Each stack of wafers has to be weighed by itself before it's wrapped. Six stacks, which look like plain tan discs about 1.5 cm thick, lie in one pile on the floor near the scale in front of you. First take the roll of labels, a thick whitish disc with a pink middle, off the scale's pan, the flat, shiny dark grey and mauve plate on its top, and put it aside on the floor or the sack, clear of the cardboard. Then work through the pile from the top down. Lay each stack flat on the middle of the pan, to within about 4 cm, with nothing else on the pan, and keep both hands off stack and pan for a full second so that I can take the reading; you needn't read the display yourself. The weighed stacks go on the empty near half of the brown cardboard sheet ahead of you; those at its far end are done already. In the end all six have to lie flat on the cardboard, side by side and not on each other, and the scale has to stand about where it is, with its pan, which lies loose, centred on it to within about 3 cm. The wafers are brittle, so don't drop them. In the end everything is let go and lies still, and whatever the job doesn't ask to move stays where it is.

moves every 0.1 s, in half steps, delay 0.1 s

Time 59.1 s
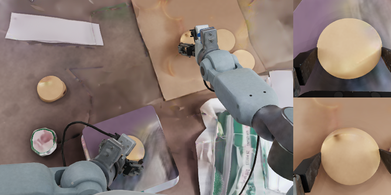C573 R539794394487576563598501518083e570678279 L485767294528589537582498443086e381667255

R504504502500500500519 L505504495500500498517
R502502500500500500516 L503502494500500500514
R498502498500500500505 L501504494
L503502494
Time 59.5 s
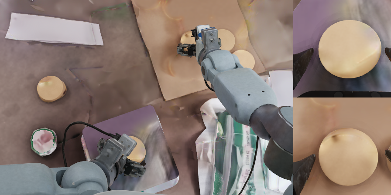C573 R539795394488576563598501518101e568678280 L485767294528588537582498443101e382667255

L503502494
L503502496
L503502496
L500500498
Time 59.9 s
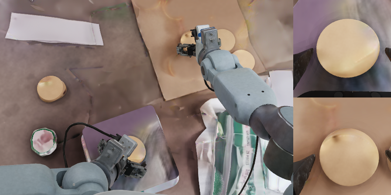C573 R539794394487576563598501518101e568678280 L486767294528589537582498443101e382668255

hold
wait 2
R499480494 L493480505
R497460490 L487462510
R483448474500494502500 L471460528
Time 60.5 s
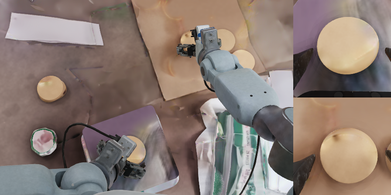C573 R540791393489577563598500517101e574678278 L484764294528589536582498443101e380665255

R467448458500488502500 L456468540
R461458442500486502500 L441482545
R458466439500484502500 L443492545
R460472434500484502500 L441498547
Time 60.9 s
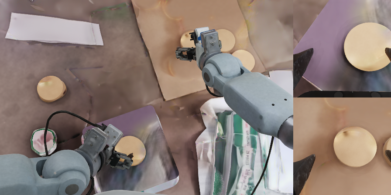C573 R536783385484576563597500524101e588677273 L476761300529589536582497442101e375657255

R466472436500484502500 L438500550
R466472434498482500500 L436502550
R468472435500480500500 L438504550
R466470436500480502500e540496465 L438506550
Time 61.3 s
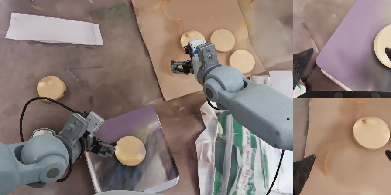C573 R529777371476576560593500537101e599675267 L463761309529589536582497442101e370648254

R470474433498480500500e536496465 L438506550
R466472436500482502500 L436508550
R466468438500480502500 L436508550
R468472433498478500500 L436512550
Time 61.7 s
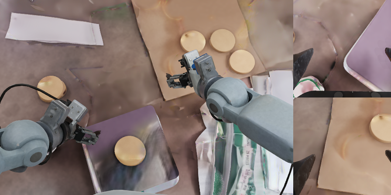C573 R523772358468576556587501549101e606673261 L452763317529589536582497442101e368643253

R470472435500478500500 L435514548
R470470437500480502500 L435516548
R470474435500480500500 L435518548
R470476435500478500500 L435522548
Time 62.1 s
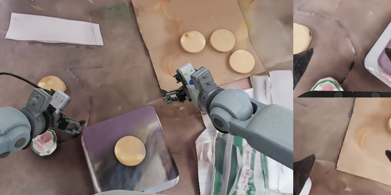C573 R518767347461576551580501560101e611669258 L442766324529589536582497442101e367641253

R468478433500478500500 L437526546
R472482433500480500500 L439528546
R469484431498478500500 L443528545
R471488431498480500500 L441528545
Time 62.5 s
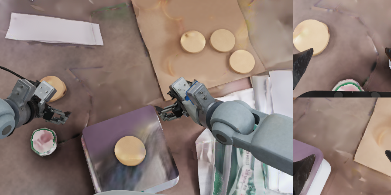C573 R512763334454576545570501571101e615666256 L430772332529589536582497442101e368641254

R472488435500482500500 L441528545
R469490429500480500500 L443528543
R471492429500480500500 L443528543
R471492431498484500500 L450524536
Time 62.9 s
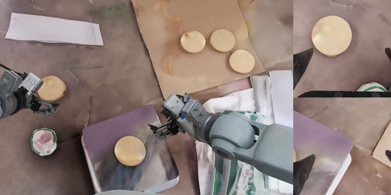C573 R506761321448576539560500580101e618664255 L419777340529589536582497442101e369645256

R471490431498484500500 L457520531e510522503
R471490429500484500500 L478510519e506516499
R473492429500486500500 L491504507
R474492435498490500500
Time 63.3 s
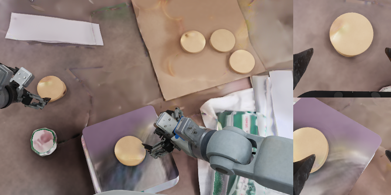C573 R499759306444576532550500587101e619664253 L412781345528589537582498443101e371648257

R479494444498492500500
R483494456500492500500
R493498475e499492510
R496498480e499494512
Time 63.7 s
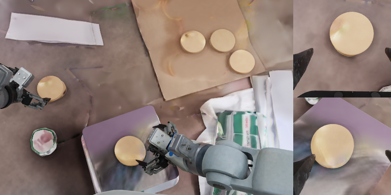C573 R496758297442576529546501589101e619664253 L412781345528589537582498443101e371648257

R494496481
R489496475
R491498479
R494500483
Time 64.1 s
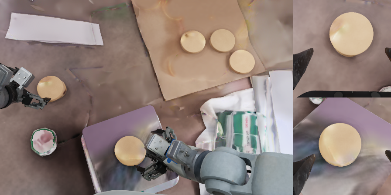C573 R494757294442576529546500589101e619664254 L413781345528589537582498443101e371648257

R492498485
R494498483e497496512
R494498483e496494517
R497498490
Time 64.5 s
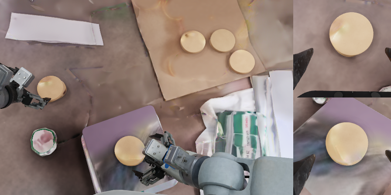C573 R493757291442576529546501589101e618664254 L413781345528589537582498443101e371648257

R498498496
hold
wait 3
R493514505 L511512507
R485526512 L520524512
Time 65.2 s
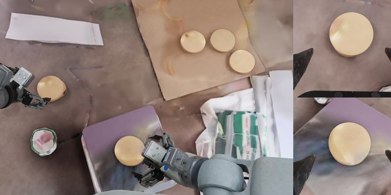C573 R492757290442576529545501589101e618664255 L413781345528589537582498443101e372649258

R484532514 L522530515
R485532512 L514530518
R485528510 L508528517
R487526510 L506526513
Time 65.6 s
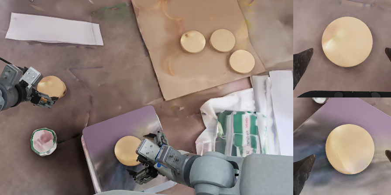C573 R489762293442576529545500589101e614667258 L417787347529588537582497443101e375654261

R489522509e482508518 L503522512
R489520507e484504518 L503520510
R493516507 L501514510
R497512504 L499512508
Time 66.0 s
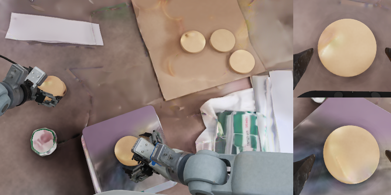C573 R486766294442576529545501589101e610669261 L419792350529589537582497443101e378658263

R500508504 L499506506
R500506502 L500504502
R500504500500500500467 L498500500500500500467
R500502498498500500467 L498498500500500500467
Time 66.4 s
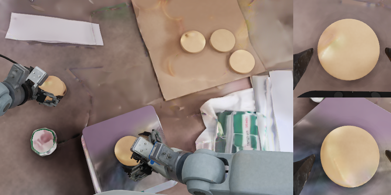C573 R486767295442576529545500589093e609669261 L419793350528588537582497443093e379659263

R502502498498500498476 L498498500500500500476
R502504498500500498485 L500500500500502500485
R502488498500500500485 L500486500500500500485
R502474498500500500485e507484509 L500470500500500500485
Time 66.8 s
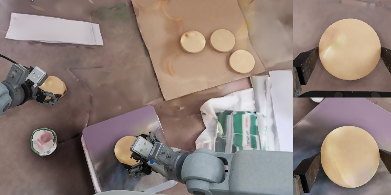C573 R486767294442577529545501589084e610669262 L419792350528589536582497443084e378658263

R500456500e512478513 L500454504
R497446504 L501446508
R496464502 L503464508
R497482504 L502486504
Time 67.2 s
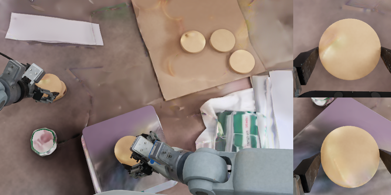C573 R486760294442577528545501589084e611666263 L418785350528589536582497443084e376654262

R501496506 L502496502
R503496506
R500498504
hold
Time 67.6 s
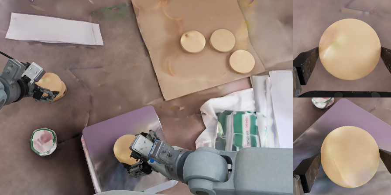C573 R486759294442576529545501589084e612665263 L419784350529589536582497442084e375654262

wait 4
R514500516
R528502533
R545506551500506500490 L513490488
R549506556500510500490 L527480477
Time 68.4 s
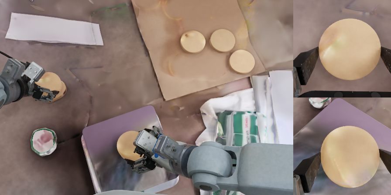C573 R490759300442576529546501589084e614663263 L419783350528589537582498443084e374652261

R551506558500512498490 L544474464
R551506558502512498490 L553470457
R549506558502512500490 L555468455
R551508556500514500490 L555468455
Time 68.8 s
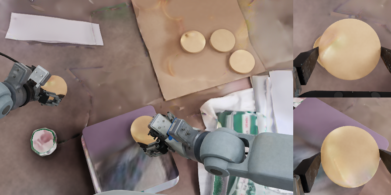C573 R498760309445577533553501585084e617660261 L426778344528589537582498443084e372649258

R551506558500516500490 L555468455
R551506558500516500490 L553466455
R551506556500516500490 L553466455
R551506556502516500490 L553466455
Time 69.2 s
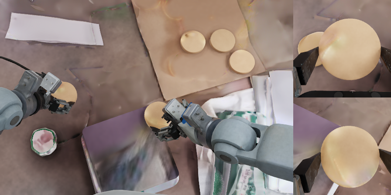C573 R508761320449577539562501579084e619659260 L435771336528589537582498443084e370646256

R551512556502518500490 L555468455
R551518556500518500490 L555470455
R551526552500518498490 L557478453
R549528552500518498490e495520489 L556482451
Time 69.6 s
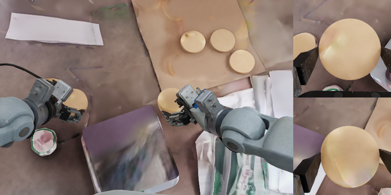C573 R518764331454576545571501571084e619659259 L445765329528588537582498443084e369644254

R544532549500518500490e491524489 L558488449
R546536549500518500490 L562494446
R546538547500518500490 L564500446
R546536549500518500490 L564502446
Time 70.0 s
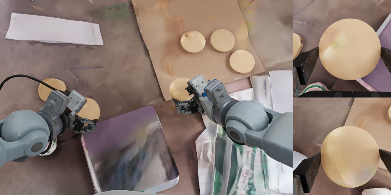C573 R528771343461576551580501560084e617663258 L456762319528588538582499443084e369647253

R546536549500516500490 L562502446
R546536549500516500490 L562502444
R546536549500516500490 L562502444
R546538547500514498490 L562502444
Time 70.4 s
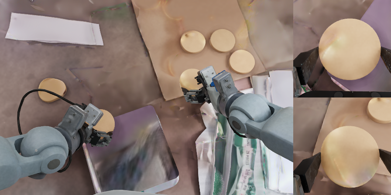C573 R536777351466576555586501551084e614666259 L465762312527588538582499443084e372652254

R546538547500514498490 L562500444
R546536549500512500490e474526503 L562500444
R544536543500510500490e474524503 L556502449
R541534535500510500490 L549506456
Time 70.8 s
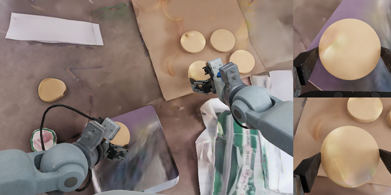C573 R544784361471576558590501544084e609670261 L476762302528588538582498443084e375659254

R531528526500508500490 L538506465
R518516516 L523504477
R511518509 L516510482
R505520507 L514516486e511512511
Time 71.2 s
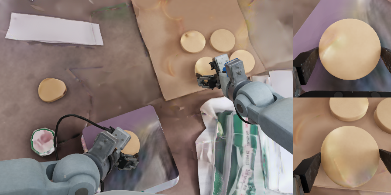C573 R549788366474576559592501540084e605672263 L482762297528588537582498443084e379664254

R507522505 L514518484e512512513
R509520505 L511516491
R508518503 L511514491
R506516503 L509512491
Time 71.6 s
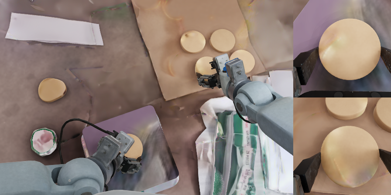C573 R550792367474576559592501539084e603674264 L484765296528589537582498443084e380666255

R506516503 L509512489
R504514502 L509512491
R504510500500500498519 L507510491500500500518
R502506498500500498519 L503508494500500500518
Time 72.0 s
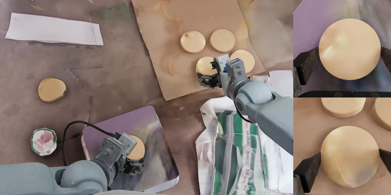C573 R551794368474576559592501539085e601675265 L485767295528588537582498443085e381667255

R500504498500500500515 L503506494500500500515e503500510
R500504498500500500505 L502504496500500500505e503498510
R500504498 L504502498
R500504498 L502502496
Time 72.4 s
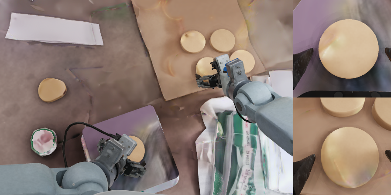C573 R551794368474576559592501539101e601675265 L486767294528588538582498443101e382667256

L502504496
hold
hold
hold
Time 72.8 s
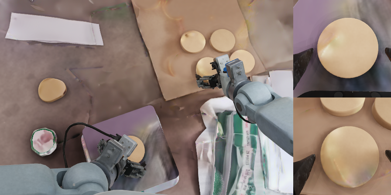C573 R551795368474576559592501539101e601675264 L486768294528588537582498443101e382667256

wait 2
R495480495 L495480505
R493460491500498500500 L489460509
R481446478500494500500 L469460526
R470444469500492502500 L454468538
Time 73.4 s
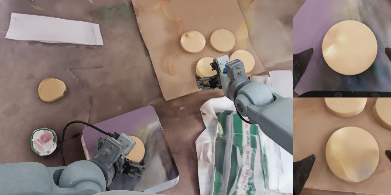C573 R550790366474577559592500540101e604673263 L484763295529588537582498443101e380664256

R458452457500488502500 L439484544
R458462451500486500500 L441492543
R457466447500486500500 L437498546
R457466447500486500500e525492473 L435500548
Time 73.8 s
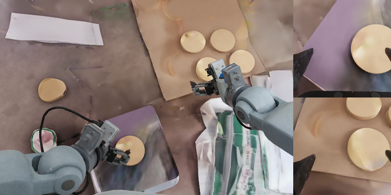C573 R542781356469577556587501548101e612668259 L472760303529588537581497442101e373654255

R457466447500486502500e523492475 L433504548
R457466449500486502500 L435506548
R459466449500484500500 L433506548
R457466447500484500500 L433508548
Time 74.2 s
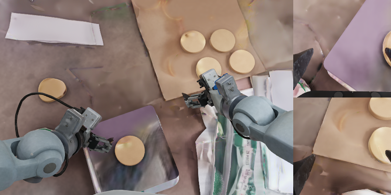C573 R535776346463577553583501556101e616666255 L462761311529588536582497442101e370647254

R459466449500482500500 L433510548
R459466447500482500500 L433510548
R461466448500482500500 L433514548
R459468447500482502500e514492482 L433516548
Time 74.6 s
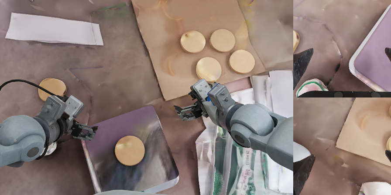C573 R527770336457577548575501566101e619663253 L451764319529588537581497442101e368642254

R459470447500482502500e510496483 L433522546
R459474445500484500500 L435524546
R457476445500484500500 L435530542
R457480443500482500500 L441534542
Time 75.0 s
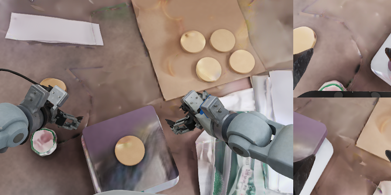C573 R518765325451577542566501575101e621662251 L439768327529588537582497442101e368641254

R459484443500484500500 L443536541
R457484443500484500500 L443536541
R457486443500484500500 L440538540
R457486441500486500500 L442538537
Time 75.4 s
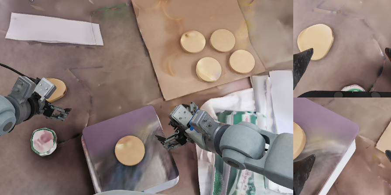C573 R510762314447577536557500582101e622661251 L429775335529588537582497442101e369644256

R457486441500488502500 L440536538
R454486439498488502500 L440536540
R459490445498490500500 L452530532
R464488456500492500500 L464520520
